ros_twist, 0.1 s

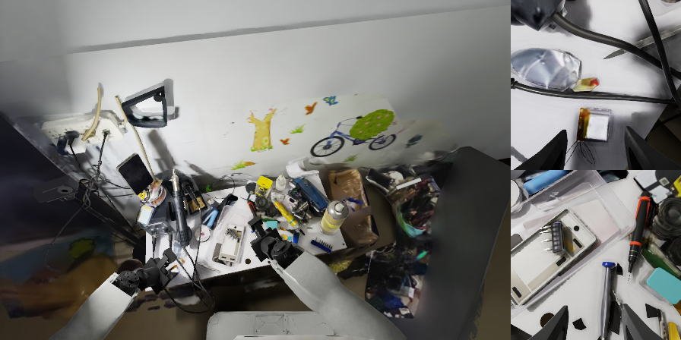R 413 46 107, 47 36 -80, 60 -80 -1, 43. L 316 367 42, 34 -33 -88, -70 -71 0, 46. Base. Camera 161 59 1023, 51 0 -86, -1 -100 0

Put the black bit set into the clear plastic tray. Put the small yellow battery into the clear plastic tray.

right_twist: {linear: {x: -0.050, y: -0.132, z: 0.035}, angular: {x: 0.02, y: 0.01, z: -0.19}}
right_gripper: {position: 0.051}
left_twist: {linear: {x: 0.001, y: 0.009, z: 0.002}, angular: {x: 0.00, y: 0.00, z: 0.00}}
left_gripper: {position: 0.047}
cmd_vel: {linear: {x: 0.000, y: 0.000}, angular: {z: 0.00}}
